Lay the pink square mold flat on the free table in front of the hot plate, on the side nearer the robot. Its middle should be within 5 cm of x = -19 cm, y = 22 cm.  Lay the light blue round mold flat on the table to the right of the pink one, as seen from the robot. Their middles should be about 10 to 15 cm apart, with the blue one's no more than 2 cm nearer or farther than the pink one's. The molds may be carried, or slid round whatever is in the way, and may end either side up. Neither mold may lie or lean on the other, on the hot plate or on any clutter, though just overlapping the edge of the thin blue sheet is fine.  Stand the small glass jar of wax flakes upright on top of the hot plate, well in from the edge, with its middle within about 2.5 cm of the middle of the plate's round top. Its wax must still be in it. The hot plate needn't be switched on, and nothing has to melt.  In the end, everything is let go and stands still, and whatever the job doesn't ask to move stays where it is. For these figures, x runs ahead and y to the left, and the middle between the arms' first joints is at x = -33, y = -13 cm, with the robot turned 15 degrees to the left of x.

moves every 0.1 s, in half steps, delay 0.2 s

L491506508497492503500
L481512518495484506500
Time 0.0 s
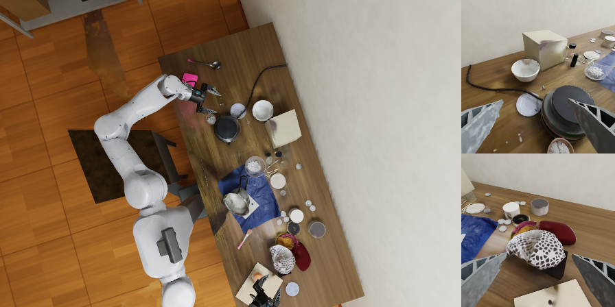C588 R556818109562560550563500422082e454735060 L487815324581557485481500402083e383754282

L470518527493476512500
L465524534492470514500
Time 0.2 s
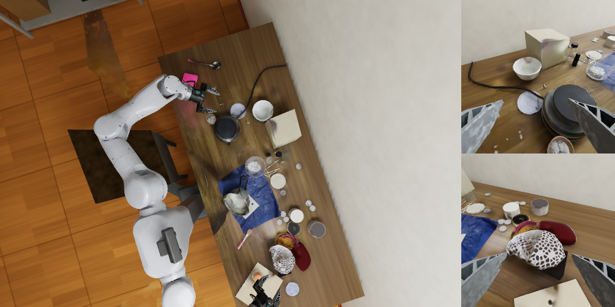C588 R556818109562560550563500422082e454735060 L486816326581558487485499401083e383754281

L462524534492468514500
L460526534490466515500
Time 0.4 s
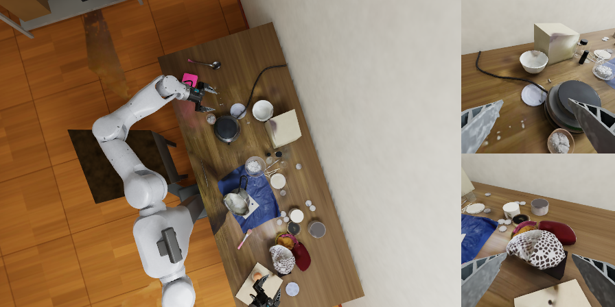C588 R556818109562560550563500422082e454735060 L481819330578562495498495400083e381755279

L461524536492466514500
L461524536492468514500
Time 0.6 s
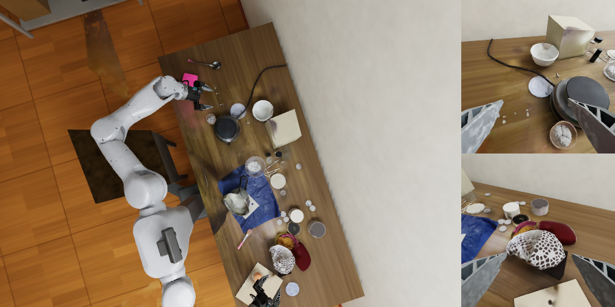C588 R556818109562560550563500422082e454735060 L478821333575566501508492401083e379755278

L460524534489468514500
L461522536492468514500
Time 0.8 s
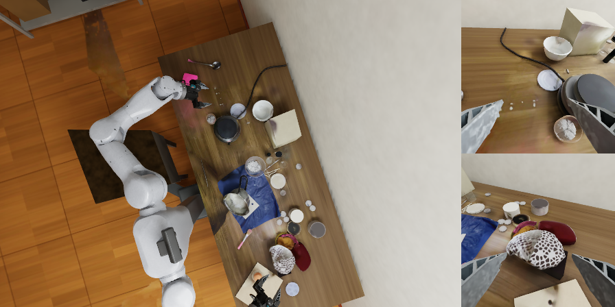C588 R556818109562560550563500422082e454735060 L473825338569571509524489404083e378756277

L461524538492466514500
L463524537492466514500
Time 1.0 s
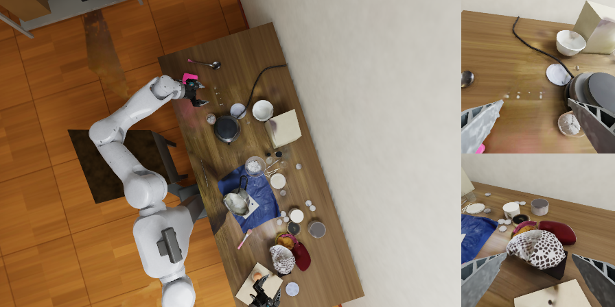C588 R556818109562560550563500422082e454735060 L468828341564576515536487408083e378757277

L463524537490468515500
L461524536489468514500
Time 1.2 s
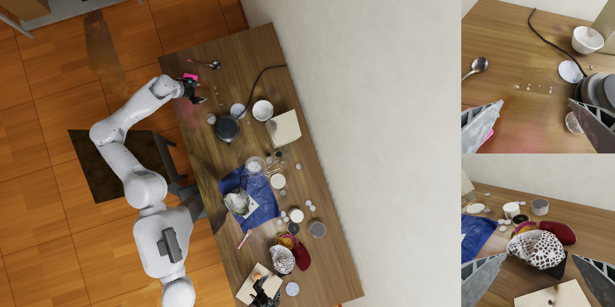C588 R556818109562560550563500422082e454735060 L465830344559578519546487412083e378757276

L463522537492468514500
L463524537492468514500
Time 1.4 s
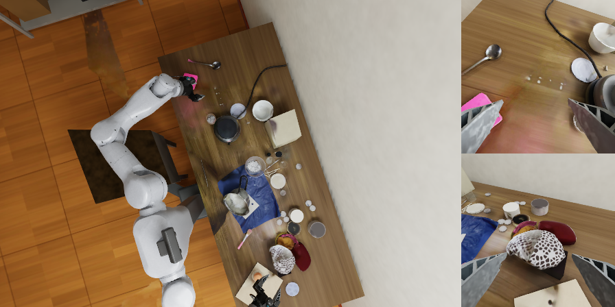C588 R556818109562560550563500422082e454735060 L461833348552583522557486419083e379759277

L467524538492468514500e522488520
L469526539492466514500e527480527
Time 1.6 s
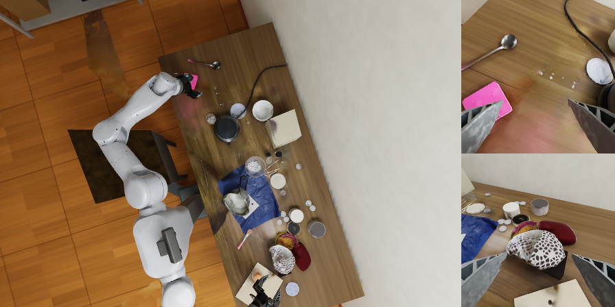C588 R556818109562560550563500422082e454735060 L455836352542587526569487429083e381760278

L466532536491468518500
L467534535491468518500
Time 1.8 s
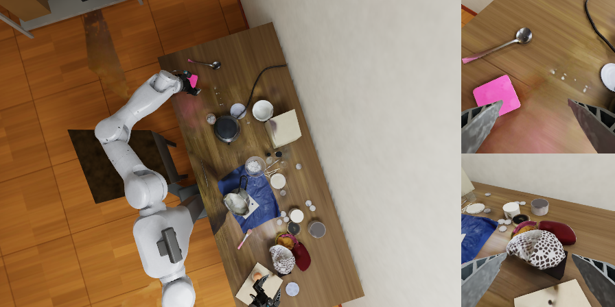C588 R556818109562560550563500422082e454735060 L452839356535590528579488439083e383759280

L477530535493472515500
L483526530494476511500e546464535
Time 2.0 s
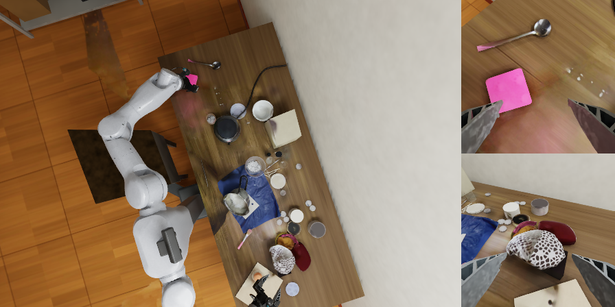C588 R556818109562560550563500422082e454735060 L448843360525593528586491450083e387758283

L487520526495480509500e546456535
L482512516498492512500
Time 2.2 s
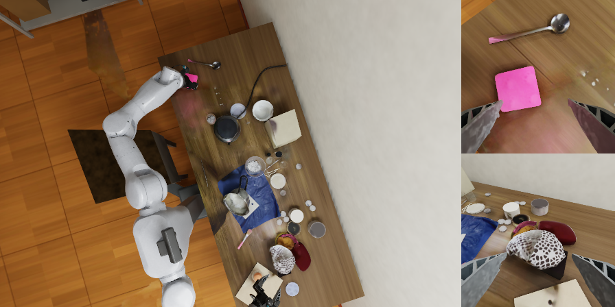C588 R556818109562560550563500422082e454735060 L448846362521594527591491459083e392756286

L489510514499492507500
L492512514498490506500
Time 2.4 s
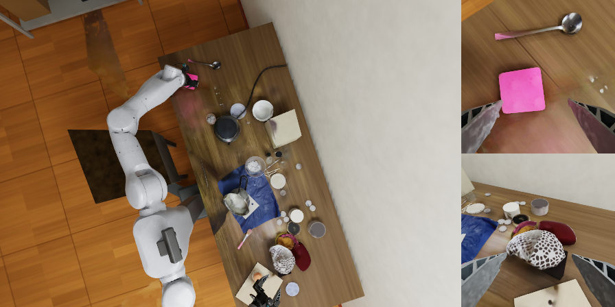C588 R556818109562560550563500422082e454735060 L446847364517595526592494462083e395753289

L490508515498492506500
L493504515499492504500e524490512
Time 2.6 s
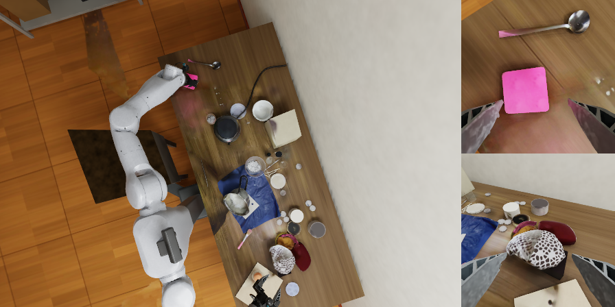C588 R556818109562560550563500422082e454735060 L445849365513596525594496466083e398752290

L497504510500492503500e516502505
L494502513502494504500
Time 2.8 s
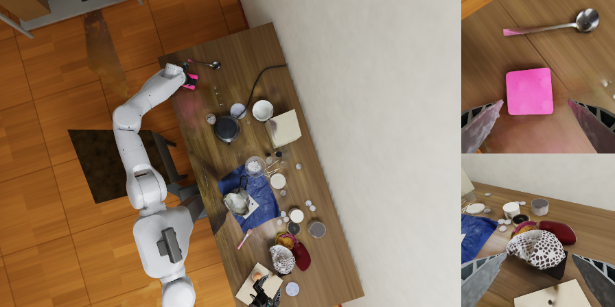C588 R556818109562560550563500422082e454735060 L444850365511596525595497469083e400751291

L498508509499492502500
L499510507496492502500
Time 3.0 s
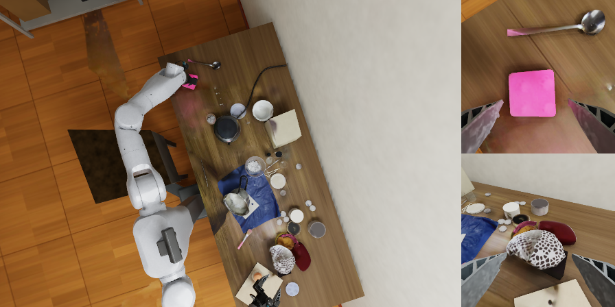C588 R556818109562560550563500422082e454735060 L443850367508596526596499471083e401752291

L503504505
L506500502e505496504
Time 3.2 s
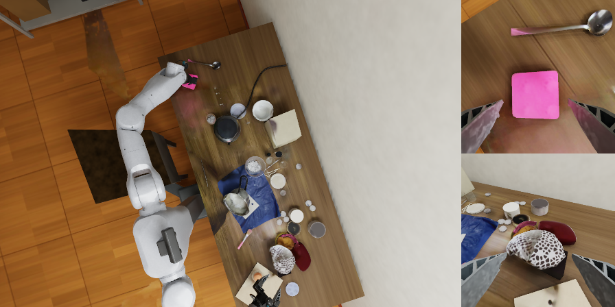C588 R556818109562560550563500422082e454735060 L442851367506597525596501473083e402755291

Le500488503
L497498503
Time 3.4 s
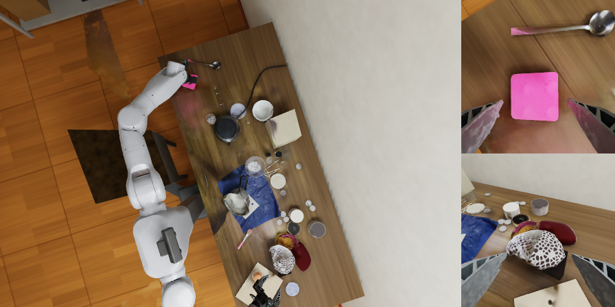C588 R556818109562560550563500422082e454735060 L443852367507597524597499474083e403756291

hold
hold
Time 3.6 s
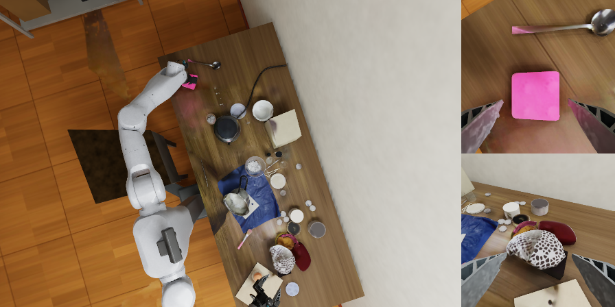C588 R556818109562560550563500422082e454735060 L443852368507597524597500474083e403756291

hold
hold
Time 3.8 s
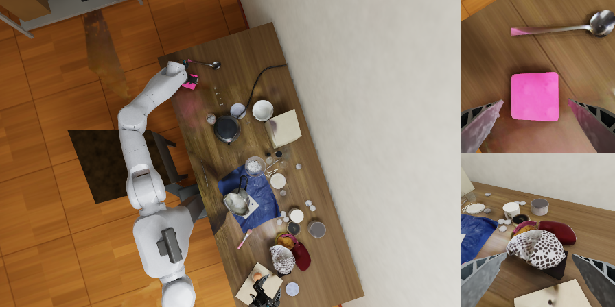C588 R556818109562560550563500422082e454735060 L443851368507597524597500474083e403756291

L497520497
L497538495
L501542496
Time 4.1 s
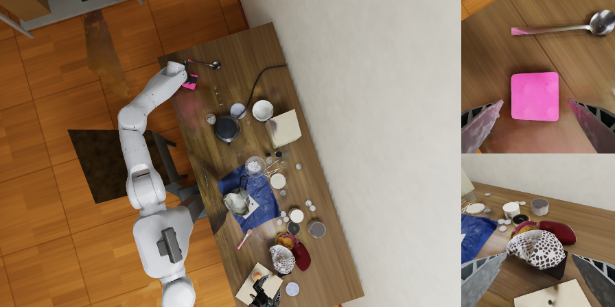C588 R556818109562560550563500422082e454735060 L443852368507597525597500474083e403757291

L505532504
L506524505
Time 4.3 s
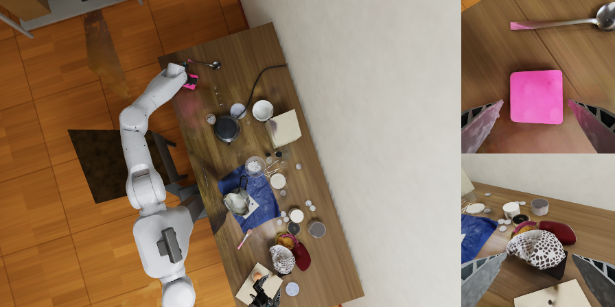C588 R556818109562560550563500422082e454735060 L442857368506597525596501474083e405760290

L506524505
L505520504
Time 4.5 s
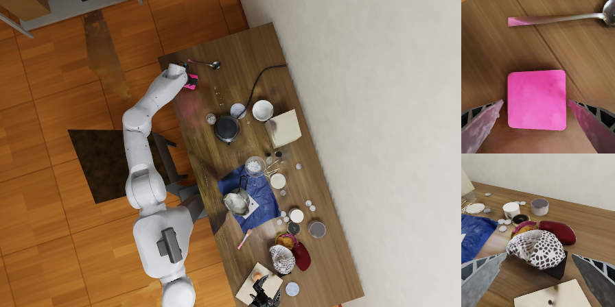C588 R556818109562560550563500422082e454735060 L442859368506597525597500474083e406763290

L506514502
L502506501500500500481e506496502
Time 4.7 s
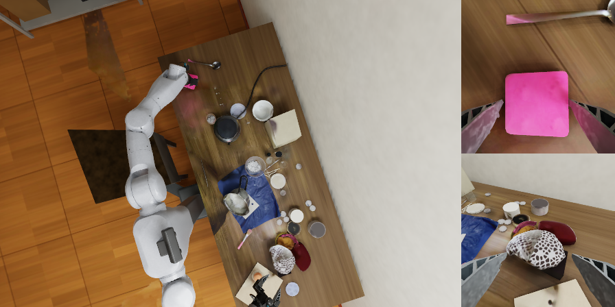C588 R556818109562560550563500422082e454735060 L443862369507597525597500474083e408765290

L500502500500500500481e500492503
L497498503502500501489
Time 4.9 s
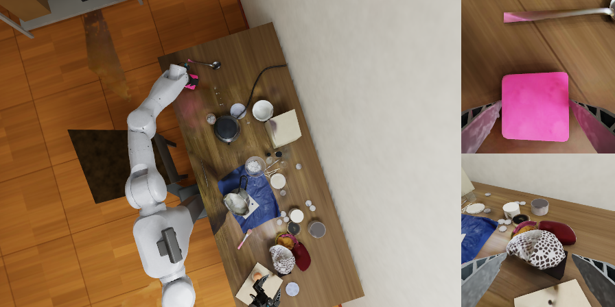C588 R556818109562560550563500422082e454735060 L444863369507597524597499474075e409766290

L499498502502500501493
L499498502502500501493
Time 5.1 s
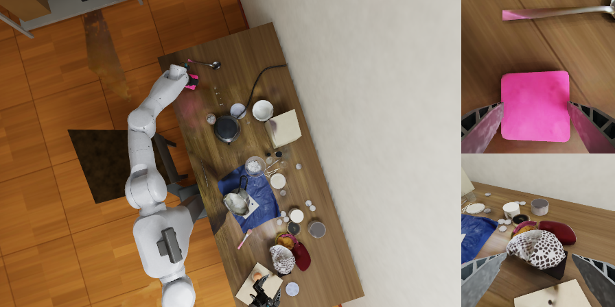C588 R556818109562560550563500422082e454735060 L443863369507597524597499474071e409765290

L499498502500500500493
L499474502
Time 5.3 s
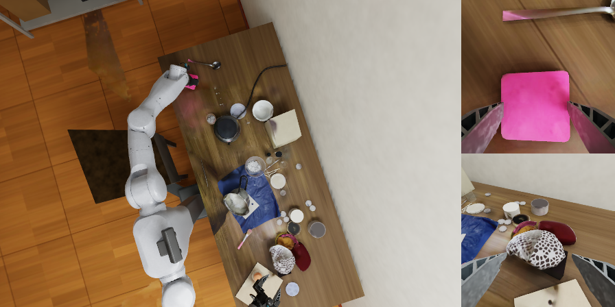C588 R556818109562560550563500422082e454735060 L443863369507597525597500474071e409765290

L500450500
L500426497
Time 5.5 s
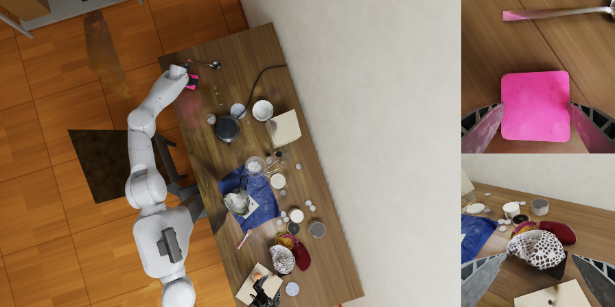C588 R556818109562560550563500422082e454735060 L443862369507597524597499475071e409764290

L500418490
L496424486502504504490
